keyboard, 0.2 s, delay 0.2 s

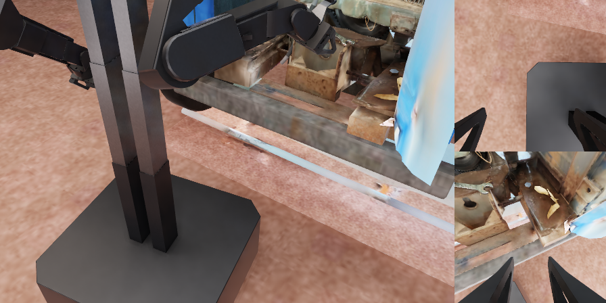R 246 462 959, 66 65 39, 51 -1 -86, 40. L -430 739 1205, 15 92 35, 91 0 -40, 99. Base. Camera 561, 0 64 77, 100 0 0

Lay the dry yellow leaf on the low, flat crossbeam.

R> x1 B 9 4 0.2
